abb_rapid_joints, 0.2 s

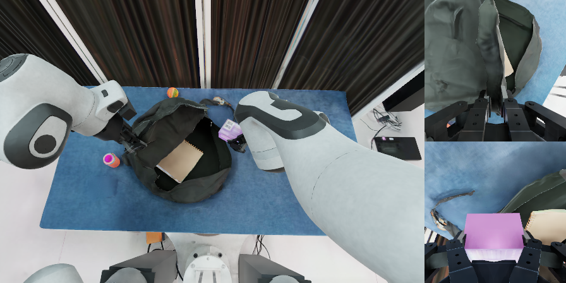R joints 34 6 -18 -142 78 155 21, 502 -77 140, 29 49 -82, -87 50 -1, 54. L joints -60 -41 60 -147 18 125 -8, 412 203 257, 1 -34 -94, -80 -57 20, 11. Camera 194 -4 848, 37 1 -93, 5 -100 1
T_ROB_R: MoveAbsJ [34.1,5.9,-17.6,-141.6,78.3,155.0,20.9], vmax, fine, tool0;
T_ROB_R: g_MoveTo 54.2;
T_ROB_L: MoveAbsJ [-59.6,-41.1,60.0,-147.2,18.4,125.3,-8.4], vmax, fine, tool0;
T_ROB_L: g_MoveTo 10.7;

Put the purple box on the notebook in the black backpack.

T_ROB_R: MoveAbsJ [37.9,2.6,-14.8,-144.8,71.9,158.7,29.2], vmax, fine, tool0;
T_ROB_R: g_MoveTo 14.3;
T_ROB_L: g_MoveTo 0.0;
